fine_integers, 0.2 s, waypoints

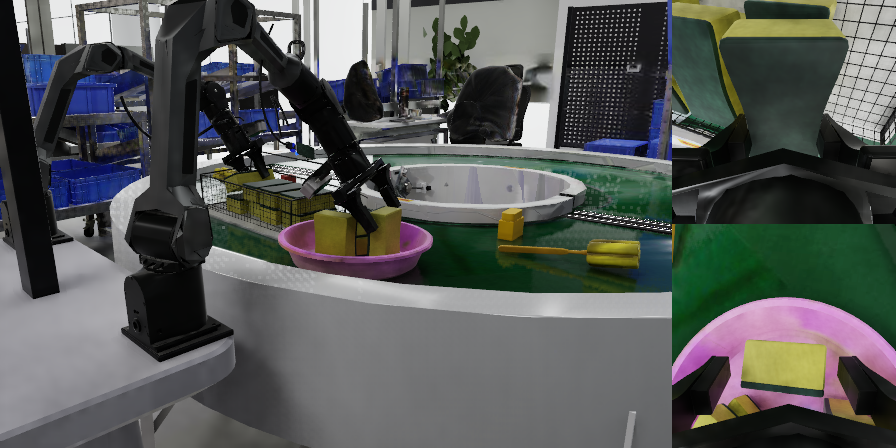R 382 -308 99, 32 -42 -85, -92 -34 -18, 85. L 478 200 85, 35 -34 -87, 1 93 -36, 50. Camera -315 -960 327, 65 72 -25, 74 -67 0
38159,-30756,9881,23178,-17060,7993,8480,47751,19986,8493,-710,27422,-5077,4982

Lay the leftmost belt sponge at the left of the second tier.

38034,-30900,9313,23145,-17069,7756,8470,47566,19883,8090,-660,27508,-5028,4444
